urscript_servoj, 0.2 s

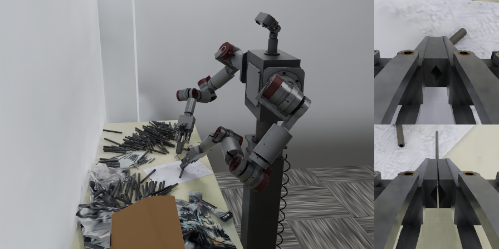R joints 123 -57 -119 -98 64 62 -16, 365 -109 45, 29 67 -68, 89 -45 -5, 1. L joints 53 73 -14 -103 -10 55 -43, 356 29 28, 37 -61 -70, -86 -51 -1, 0. Camera 516 1714 856, -10 -93 -34, -99 11 0
servoj([2.1472, -0.9904, -2.0774, -1.7069, 1.1135, 1.0896, -0.2789]) # right
rq_move(252) # right
servoj([0.9328, 1.2821, -0.2450, -1.7985, -0.1693, 0.9569, -0.7549]) # left
rq_move(255) # left

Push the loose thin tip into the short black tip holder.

servoj([2.1407, -0.9769, -2.1315, -1.7174, 1.1508, 1.0782, -0.3809]) # right
rq_move(255) # right
servoj([0.9272, 1.2849, -0.2444, -1.7968, -0.1818, 0.9676, -0.7557]) # left
